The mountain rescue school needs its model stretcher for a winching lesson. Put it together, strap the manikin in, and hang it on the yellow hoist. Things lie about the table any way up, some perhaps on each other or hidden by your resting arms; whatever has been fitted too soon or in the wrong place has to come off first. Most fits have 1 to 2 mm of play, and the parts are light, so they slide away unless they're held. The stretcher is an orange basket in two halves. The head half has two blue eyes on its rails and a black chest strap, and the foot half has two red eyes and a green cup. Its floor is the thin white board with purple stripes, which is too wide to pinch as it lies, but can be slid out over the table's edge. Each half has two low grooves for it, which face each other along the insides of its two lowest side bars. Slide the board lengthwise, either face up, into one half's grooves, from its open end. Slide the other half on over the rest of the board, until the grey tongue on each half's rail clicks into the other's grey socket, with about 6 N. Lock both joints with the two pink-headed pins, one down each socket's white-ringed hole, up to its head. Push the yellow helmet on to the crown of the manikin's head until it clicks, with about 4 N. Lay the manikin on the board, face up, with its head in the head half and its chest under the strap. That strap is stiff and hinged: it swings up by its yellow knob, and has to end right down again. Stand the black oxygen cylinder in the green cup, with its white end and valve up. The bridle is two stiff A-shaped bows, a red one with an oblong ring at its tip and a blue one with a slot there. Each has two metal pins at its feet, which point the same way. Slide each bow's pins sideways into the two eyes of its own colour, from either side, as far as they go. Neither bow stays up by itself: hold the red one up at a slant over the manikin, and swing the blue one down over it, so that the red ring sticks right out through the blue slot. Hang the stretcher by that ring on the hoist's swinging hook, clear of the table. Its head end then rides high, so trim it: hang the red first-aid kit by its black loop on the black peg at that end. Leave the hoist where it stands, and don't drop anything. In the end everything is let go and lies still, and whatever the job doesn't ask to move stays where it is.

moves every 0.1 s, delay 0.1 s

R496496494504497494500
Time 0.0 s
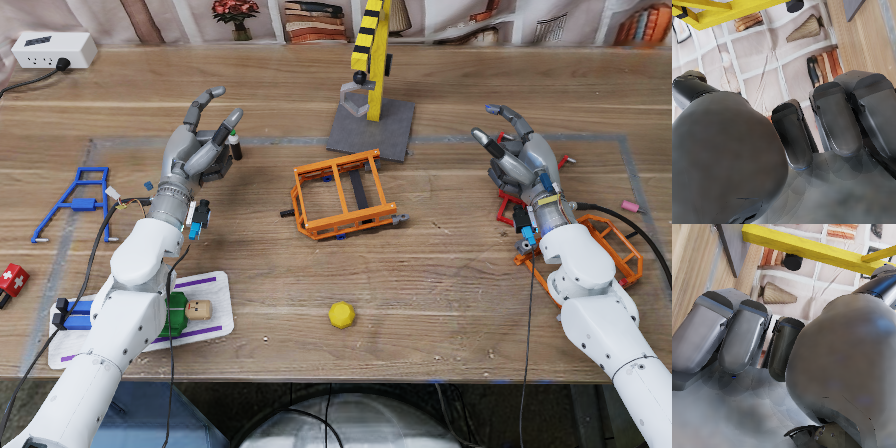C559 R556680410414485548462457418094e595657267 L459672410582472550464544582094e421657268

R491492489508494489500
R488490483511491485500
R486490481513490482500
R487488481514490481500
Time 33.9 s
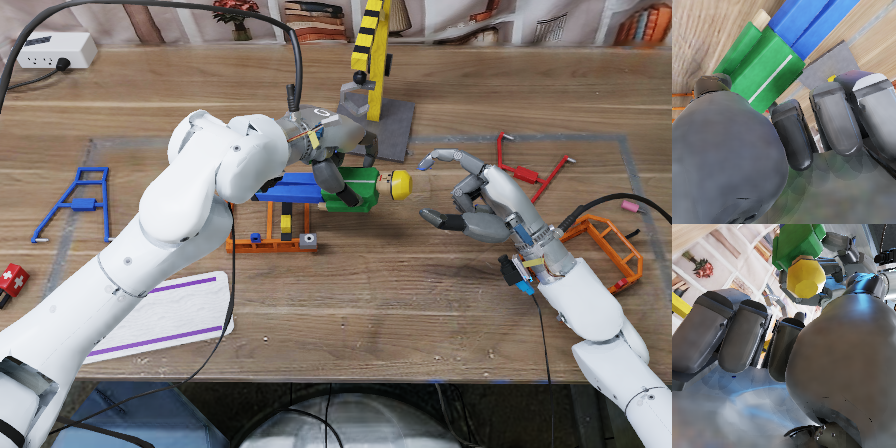C559 R528662366400504498503526403056e598657263 L506668373524597495523499597052e414643287

R503487498514491481500 L507511483509517505490
R502490499513492481500 L508513480510520507490
R502492498513492480500 L508515478510521507490
R502492498514491480500 L507514480510521507490
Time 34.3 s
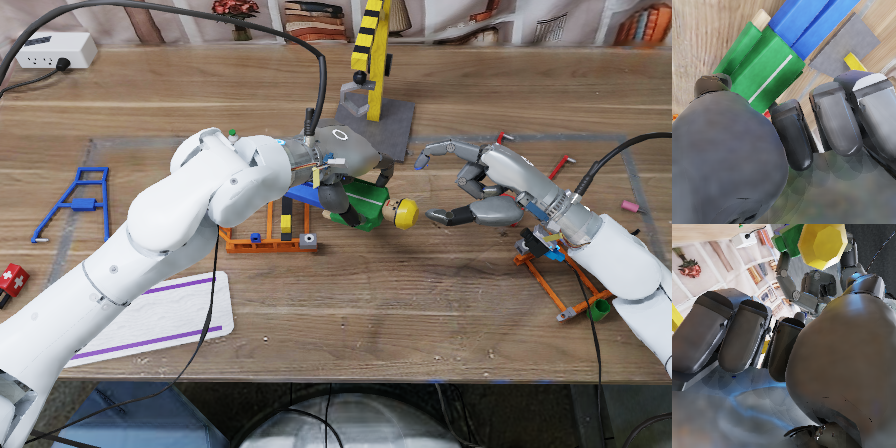C559 R529659364406532489524539411056e605650270 L509671367517599502547490588052e409641285

R502492498514491481500 L506514481510521507490
R502492499513491481500 L507514481510521507490
R501493498513491481500 L507513481510521507490
R501494497514490481500 L508513481511521507490
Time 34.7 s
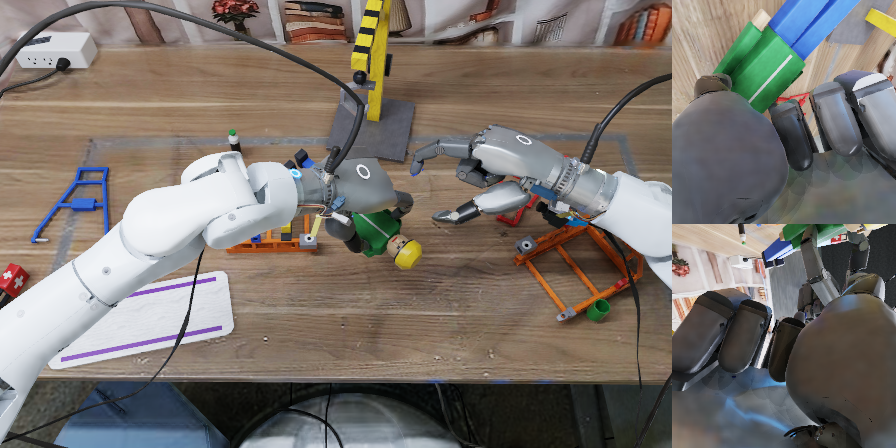C559 R529658363421559486547544423056e610643277 L513677359510599513572484567052e406638285

R500495497514490481505 L508513482511521507490
R500496497513491480505 L508513481510521507490
R499497497513491481506 L508512481510521506490
R499498497513490481500 L508512482510521506490
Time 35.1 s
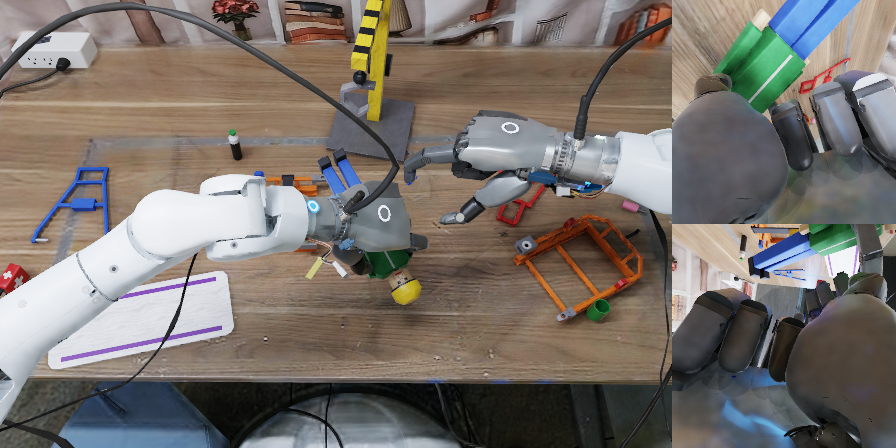C559 R530659361442581489568541439060e613636283 L516682351506596526590484540052e405635288

R499500496513490481505e508479513 L508513481510521507490
R499500496514490481500e508479511 L510512481510521507490
R498504495513490480500 L512510479510522506490
R498507495513490480500 L512510479510522506490
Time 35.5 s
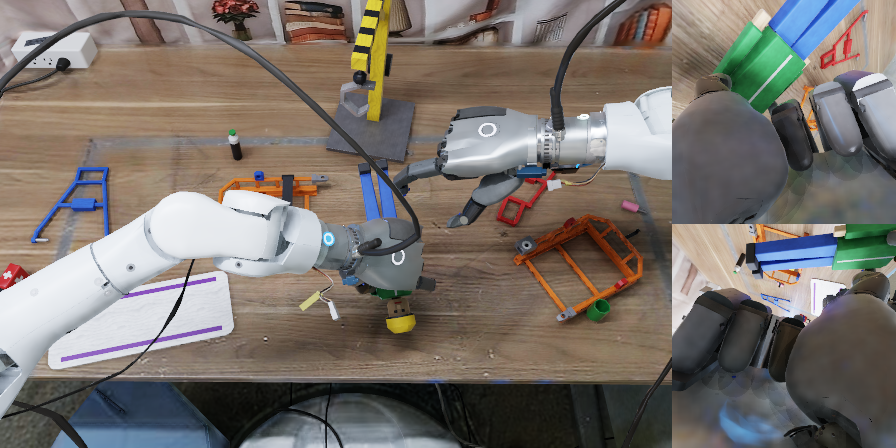C559 R530660360467594500585529456065e615630288 L519687344506592538599490509052e407634291

R498510495513490481500 L511508481509519505490
R498512495513490481500 L510507483508517504490
R496511494511491484500 L508505487506512503490
R495510494510492486500e502490506 L506503490504509502490
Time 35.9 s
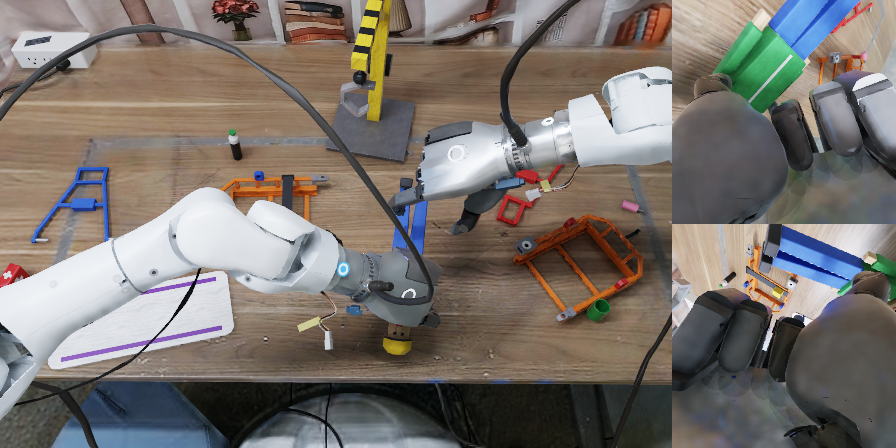C559 R530666358493599514595511471065e615626291 L522691338509587548599498484052e410633294

R497508496507494490500e504489505 L505500494502505501490
R498505496504496493500 L503499497
R499502499502498496500 L503499498
L502500498
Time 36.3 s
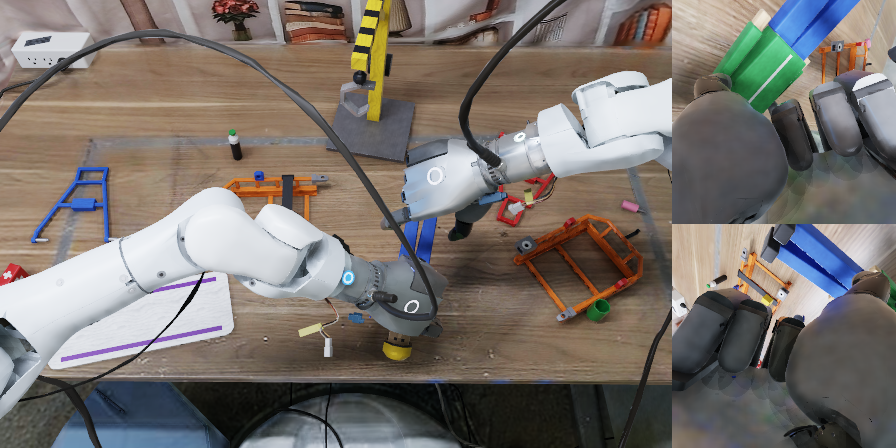C559 R529668357505597523598500479065e615624293 L523692336511586549598500479052e410633295

L502500498
L502499499
hold
hold
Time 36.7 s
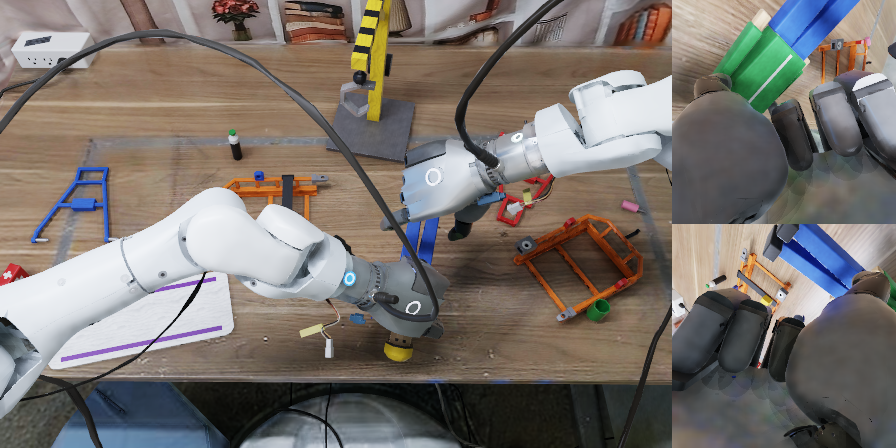C559 R529668357505597524598500479065e615624294 L523691336511586549598500478052e411633296

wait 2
R502512505500501500496
R503521508499502500500
R501519505
R500516503
